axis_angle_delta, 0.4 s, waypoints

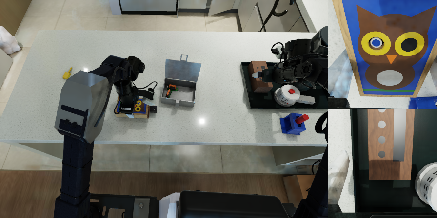R 527 -322 84, 51 2 -86, 3 -100 0, 97. L 386 211 39, -2 0 -100, -100 2 2, 76. Camera 72 74 691, 43 2 -90, 4 -100 0

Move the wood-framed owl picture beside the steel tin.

right position: 0.0 0.0 0.0; gripper: 9.8
left position: -3.8 -6.3 0.9; rotation: -0.05 -0.81 0.59 1.8; gripper: 3.5
